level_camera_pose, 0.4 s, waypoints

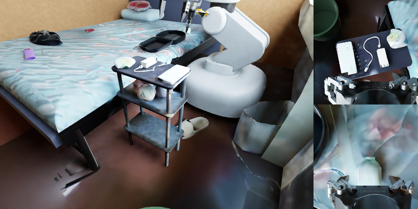R 278 384 1637, -17 98 3, 23 1 97, 92. L 46 113 635, -21 96 -18, -66 0 75, 103. Camera 407, -1 61 79, 100 2 0
R569596659483598503523501597092 L512528409479596482434500575103

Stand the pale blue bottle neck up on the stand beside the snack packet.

R569596659483598503523501597083
